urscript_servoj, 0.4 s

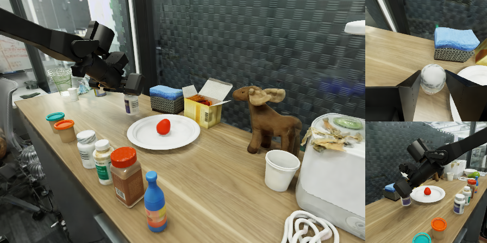R joints 19 131 105 -14 0 0, 590 202 104, 73 25 -64, 32 -95 0, 35. Camera 252 -370 308, 65 62 -45, 69 -72 -1
servoj([0.3313, 2.2885, 1.8413, -0.2528, 0.0046, 0.0028])
rq_move(151)

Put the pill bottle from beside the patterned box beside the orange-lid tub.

servoj([0.3340, 2.2640, 1.8228, -0.2581, 0.0111, 0.0128])
rq_move(182)
